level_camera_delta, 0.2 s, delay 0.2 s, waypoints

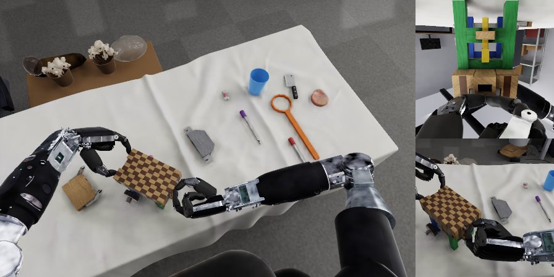R -76 647 185, -90 -1 44, -44 1 -90, 0, tips 27 31 139, 16 53 137, 2 26 75, -14 30 76, -32 34 79. L -219 649 258, 56 77 -31, 49 0 87, 52, tips -16 10 142, -6 85 138, 6 33 70, 22 35 69, 39 39 69. Camera 764, 1 89 45, 100 -1 0

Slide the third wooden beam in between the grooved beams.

R496500502500500500500t500500500i500500500 L500500500500500500506t500501500i500498500r500500500
